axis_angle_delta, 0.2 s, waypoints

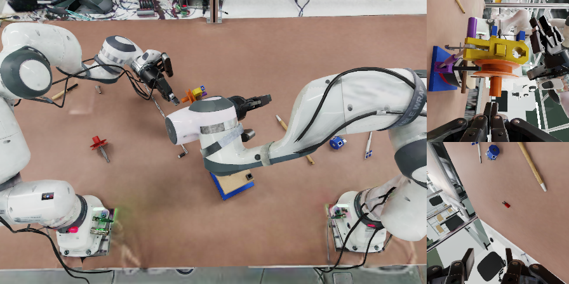R 319 -138 325, 49 -75 -45, 22 61 -76, 42. L 385 161 203, -75 -66 -2, 1 -4 100, 1. Camera -85 18 1042, 34 0 -94, -1 -100 -1

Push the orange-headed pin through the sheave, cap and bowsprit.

right position: 0.0 -3.7 0.1; rotation: 0.64 -0.32 -0.70 7.8; gripper: 4.1
left position: 0.0 0.0 0.0; rotation: -0.09 -0.92 0.38 0.1; gripper: 0.0
